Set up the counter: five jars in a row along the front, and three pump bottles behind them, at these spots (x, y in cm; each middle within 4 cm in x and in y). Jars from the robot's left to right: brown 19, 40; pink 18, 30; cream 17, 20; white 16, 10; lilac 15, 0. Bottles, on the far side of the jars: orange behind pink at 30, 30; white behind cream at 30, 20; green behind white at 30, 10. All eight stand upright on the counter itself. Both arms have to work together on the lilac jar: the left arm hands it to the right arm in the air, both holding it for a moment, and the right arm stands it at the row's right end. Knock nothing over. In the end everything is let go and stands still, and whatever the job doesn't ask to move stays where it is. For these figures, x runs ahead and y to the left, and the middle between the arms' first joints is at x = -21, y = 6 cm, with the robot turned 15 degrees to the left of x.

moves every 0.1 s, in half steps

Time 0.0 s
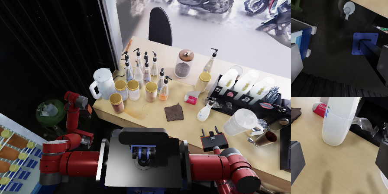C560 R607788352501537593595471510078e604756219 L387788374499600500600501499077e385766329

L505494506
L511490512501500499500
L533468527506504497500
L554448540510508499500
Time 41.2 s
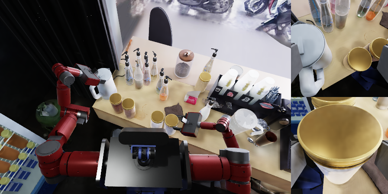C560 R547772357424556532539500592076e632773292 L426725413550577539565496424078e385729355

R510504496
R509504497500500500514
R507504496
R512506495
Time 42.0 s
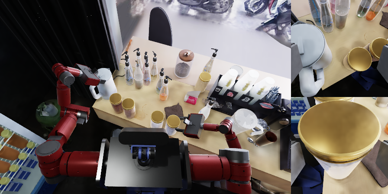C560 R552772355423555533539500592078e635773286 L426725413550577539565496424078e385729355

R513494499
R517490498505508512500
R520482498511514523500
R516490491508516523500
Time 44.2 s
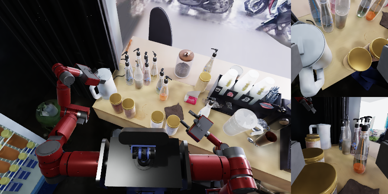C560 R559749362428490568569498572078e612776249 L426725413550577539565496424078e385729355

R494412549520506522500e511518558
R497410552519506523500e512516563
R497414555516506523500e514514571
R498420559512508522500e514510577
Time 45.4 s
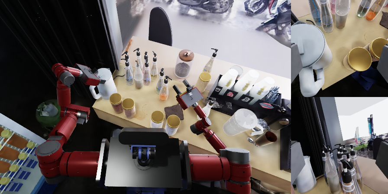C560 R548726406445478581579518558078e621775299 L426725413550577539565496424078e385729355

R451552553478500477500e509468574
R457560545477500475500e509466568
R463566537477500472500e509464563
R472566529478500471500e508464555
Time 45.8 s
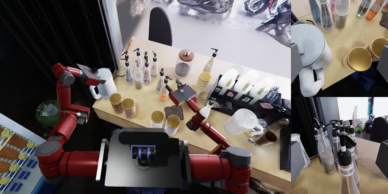C560 R540742415444506583583512555078e623768313 L426725413550577539565496424078e385729355

R482564522481498471500e507466548
R490558515483498472500e504470540
R495550513485500475500e504474534
R500540508489500480500e503478527
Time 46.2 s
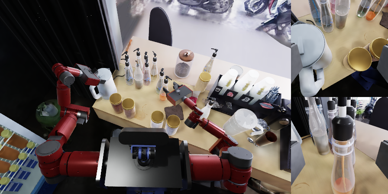C560 R538755418447528580584503554078e624762321 L426725413550577539565496424078e385729355

R503530506492500486500e504484519
R500514503496500493500e501490510
Re501496504
hold
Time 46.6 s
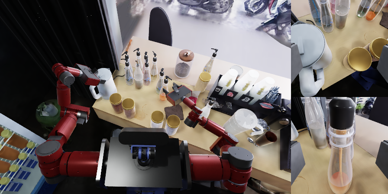C560 R538758419449532579584500554078e624760323 L426725413550577539565496424078e385729355

hold
hold
hold
R495504510500500500475
R491508519500500500475
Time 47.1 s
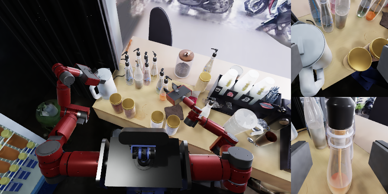C560 R538758420449533579584500554059e623760324 L426725413550577539565496424078e385729355

R488508522500500500492
R492504515
R491504514
R487508518
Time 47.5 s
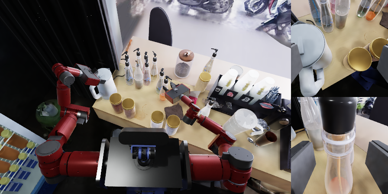C560 R536760424449533579584500554055e621759326 L426725413550577539565496424078e385729355

R484508521
R488504514
R490504512
R489508518
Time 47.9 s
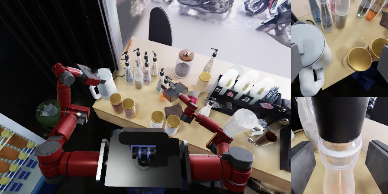C560 R533761428449533579584500554055e618759328 L426725413550577539565496424078e385729355

R493504510500500500464
R497500503500500500464
R500500500500500500479
R499500499500500500481
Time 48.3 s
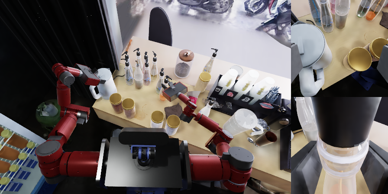C560 R532762429449533579584500554039e617758328 L426725413550577539565496424078e385729355

R499500499500498500481
R500500500500498500481
hold
hold
R497496497
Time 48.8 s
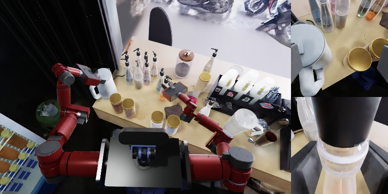C560 R532762429448533579584500555039e617758329 L426725413550577539565496424078e385729355

R493492496
R485484490
R479476484
R467466482
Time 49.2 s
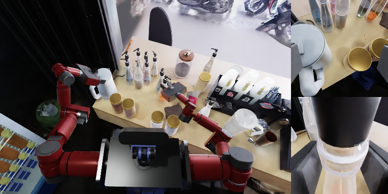C560 R529758426449533579584500554039e615758330 L426725413550577539565496424078e385729355

R458458482
R451458486501500501490
R448460491
R468476495
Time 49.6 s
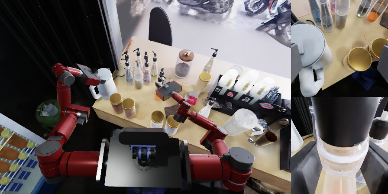C560 R520750424449533580584500554039e608756333 L426725413550577539565496424078e385729355

R490490498
hold
hold
R490502501e490500501
R462510506500496500490e469500505
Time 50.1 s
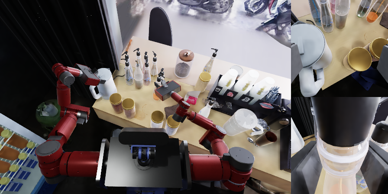C560 R517750424448532579584500555039e605755334 L426725413550577539565496424078e385729355

R428518507499492501490e443498506
R399522503499490501490e422496504
R380524497500488500490e408494501
R372526488500486500490e403490495
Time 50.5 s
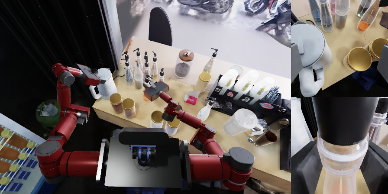C560 R495756425442533575579501561039e589754334 L426725413550577539565496424078e385729355

R373522479500484500490e407488491
R388516473500486500490e417486487
R413512474500490500490e437488488
R447506481501494499490e462490492
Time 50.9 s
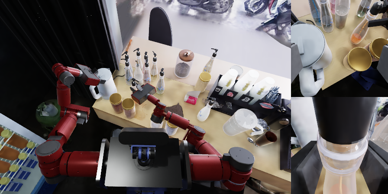C560 R475760420436533570574500568039e574752332 L426725413550577539565496424078e385729355

R480502494e486496497
hold
hold
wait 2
R500504500
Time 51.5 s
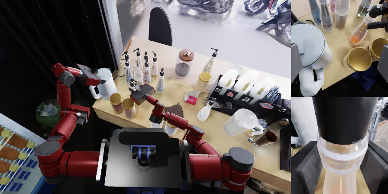C560 R473760420436532569573499568039e573752332 L426725413550577539565496424078e385729355

R500512500
R500512500
R499508499
R499504499
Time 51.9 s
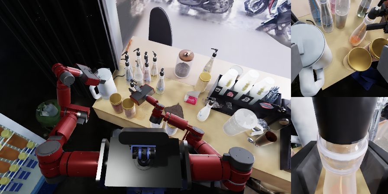C560 R473762420436532569573499568039e572752331 L426725413550577539565496424078e385729355

hold
R500500500500500500516
R500500500500500500516
R500502500500500500506
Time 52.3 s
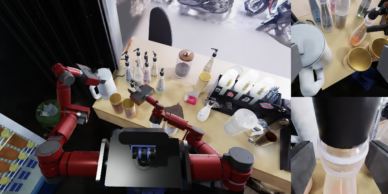C560 R473762420436532569573499568054e572753331 L426725413550577539565496424078e385729355

R500502500
R501500499
R500500500
R510502493
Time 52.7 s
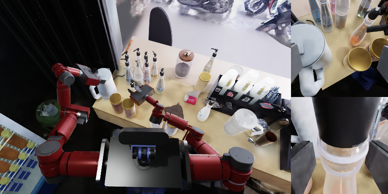C560 R473762419436532569573499568054e573753331 L426725413550577539565496424078e385729355

R518500484
R516496485
R515490486
R536472474501508501500
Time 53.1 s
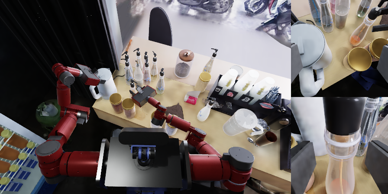C560 R478759415437532570574499567054e577756330 L426725413550577539565496424078e385729355

R557454461504516504500
R561452460505518506500
R562454461505520506500
R565454461505522506500
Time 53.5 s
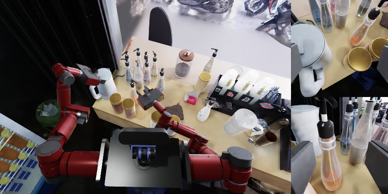C560 R491748407447527581584499555054e581763323 L426725413550577539565496424078e385729355

R565452461507524507500
R564452463508524506500
R562454464507524504500
R562452464508526506500
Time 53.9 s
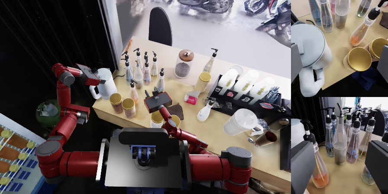C560 R507737399464519591593500537054e580768317 L426725413550577539565496424078e385729355

R561452465510526505500
R559454467508524503500
R559454467508524503500
R559454467510526502500
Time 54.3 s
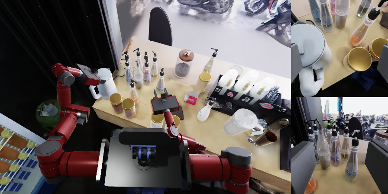C560 R521727392484512598599500516054e577769314 L426725413550577539565496424078e385729355

R558454468510526502500
R529476481506512500500
R502496496
hold
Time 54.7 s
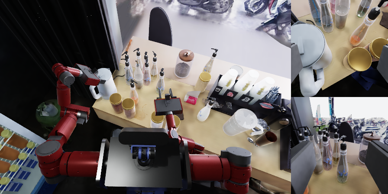C560 R526722389492508599600500508054e576769312 L426725413550577539565496424078e385729355

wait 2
R545524507494512503500e513510491
R655586517480544508500e542532466
R767646500469576510500e573550435
R812660450467590509500e589552414
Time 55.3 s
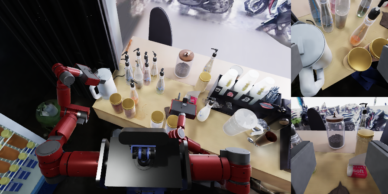C560 R568744388532525592594504466054e585775304 L426725413550577539565496424078e385729355

R782634412474584502500e584540414
R680578423485554498500e557522438
R565528467494520500500e522506477
R509504495
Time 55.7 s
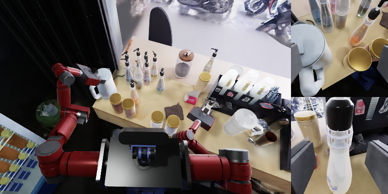C560 R600758376559533574578500437054e596780293 L426725413550577539565496424078e385729355

R501500499
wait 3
R505506509
R512512519
R509508513
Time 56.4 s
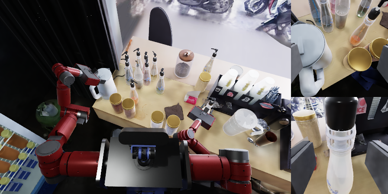C560 R601759378559533574578500437054e597780294 L426725413550577539565496424078e385729355

R511506512
R515508519
R518508519
R514504512
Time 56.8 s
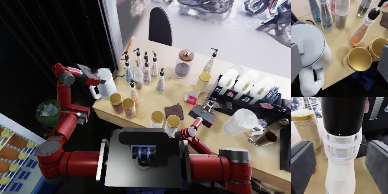C560 R604761382559533574578500437054e600780294 L426725413550577539565496424078e385729355

R511504512
R511506515
R510504510
R506502503500500500465
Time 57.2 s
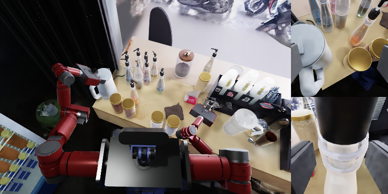C560 R605762384559533574578500437047e601780295 L426725413550577539565496424078e385729355

R503500500500500500465
R500500500500500500480
R500500500499500499481
R500500500499500499481
R500500500500500500481
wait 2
R500496500
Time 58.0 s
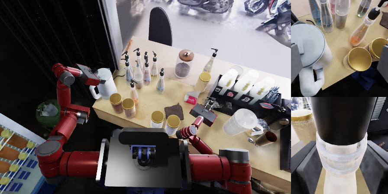C560 R606762384559533574578500437038e601780295 L426725413550577539565496424078e385729355

R497490500
R487480501
R480472505
R473470509503498500490
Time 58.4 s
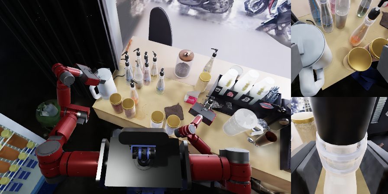C560 R603758385559533573578499437038e598779299 L426725413550577539565496424078e385729355

R471470510
R484484507
R494494503
hold
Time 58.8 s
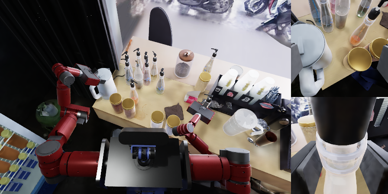C560 R600755386559532574578500438038e595778301 L426725413550577539565496424078e385729355

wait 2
R475496518500492500490e497496508
R406494560503472500490e485488531
R322490600507450499490e471474554
R260492612507436499490e459460574
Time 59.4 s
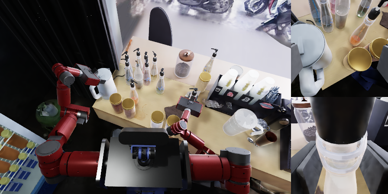C560 R571754402535530589593501463038e590773310 L426725413550577539565496424078e385729355

R226498599504432499490e450446582
R228506575502436496490e445436582
R260510551500444497490e448432573
R313514532496458498490e454436556
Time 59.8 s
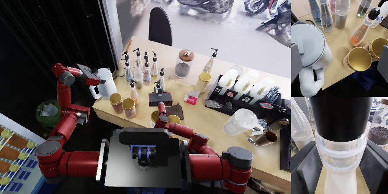C560 R515758417492532594600500509039e580761325 L426725413550577539565496424078e385729355

R372512521496472498490e462446541
R430504513499484499490e479468522
R479498506e494488508
R496498501
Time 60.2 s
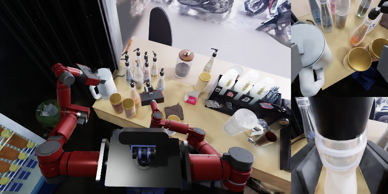C560 R502760419482533593598499519039e576755330 L426725413550577539565496424078e385729355

hold
hold
hold
R500504500
R500510500
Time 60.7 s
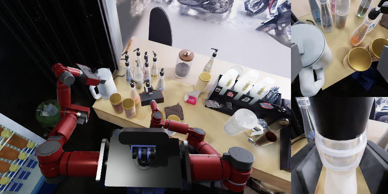C560 R502760419482533593598500519039e576755330 L426725413550577539565496424078e385729355

R501512501
R501508501
R501504499
hold
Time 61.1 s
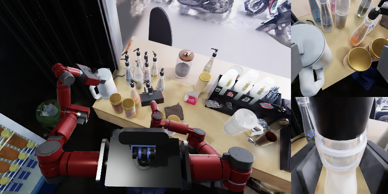C560 R502762419482533593598500519039e576755330 L426725413550577539565496424078e385729355

R500502500500500500515
R500500500500500500515
R500500500500500500506
hold
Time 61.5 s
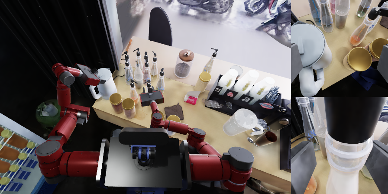C560 R502762419482533593598500519053e576756330 L426725413550577539565496424078e385729355

hold
hold
R503500489
R504500477
R505498479500500500524
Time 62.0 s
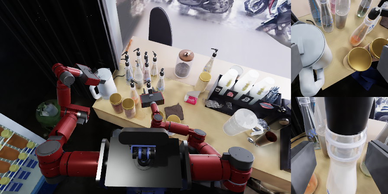C560 R502761416482533593598500519062e577757329 L426725413550577539565496424078e385729355

R508492482500500500524
R515474464500500500507
R520460446
R523456446500502500500
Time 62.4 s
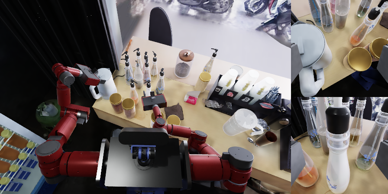C560 R506755407483533593598499518077e578759327 L426725413550577539565496424078e385729355

R526454449500506500500
R511474471
R497494494
hold
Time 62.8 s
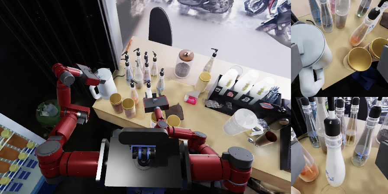C560 R509750402485533593599499516077e579759327 L426725413550577539565496424078e385729355

hold
R539514530496510498500e515498508
R642546603483534494500e547488530
R767568661468560492500e585472550
R683536600482540495500e555480533
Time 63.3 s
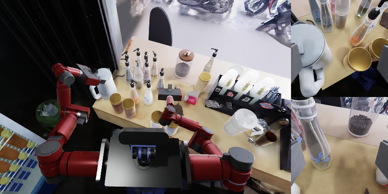C560 R542760423511546588599496489077e589756333 L426725413550577539565496424078e385729355

R715524584480548502500e563472532
R826542592464572514500e593454542
R703510548484542509500e563470523
R654504518488532511500e549476514
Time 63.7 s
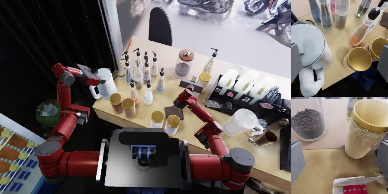C560 R591766437536562569589498455077e602750339 L426725413550577539565496424078e385729355

R648512510484534515500e543474514
R573498505496516507500e522486506
R513496502
hold
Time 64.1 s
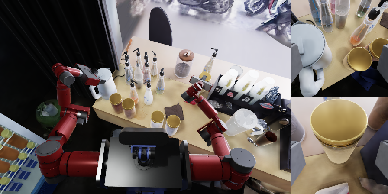C560 R604767438540567563584500446077e607747340 L426725413550577539565496424078e385729355

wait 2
R504510507
R508518514
R508516512
R507514510
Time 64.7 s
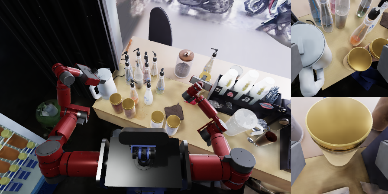C560 R606770440540567563584500446077e607747340 L426725413550577539565496424078e385729355

R507514510
R507512510
R505510509e486504499
R505504509e484502501
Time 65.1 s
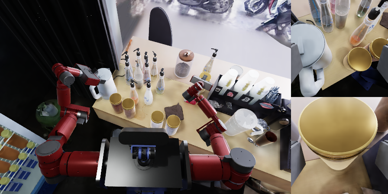C560 R608772442541567563584500446077e606748340 L426725413550577539565496424078e385729355

R502504511
R505500512
R504498507
R504498507
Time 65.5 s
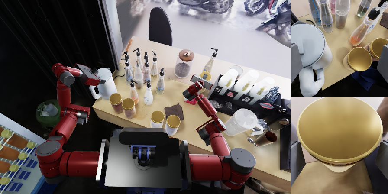C560 R609772444540567562584500446077e605747341 L426725413550577539565496424078e385729355

R504500507
R504500504
R501500501500500500478
R500500500500500500478
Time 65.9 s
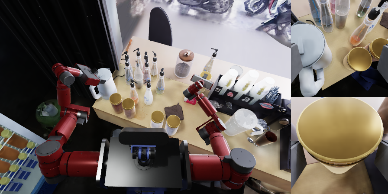C560 R609772445540567563584500446075e605746341 L426725413550577539565496424078e385729355

R500500500500500500482
R500500500500500500482
R500500500500500500482
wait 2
R497496500
R494492500
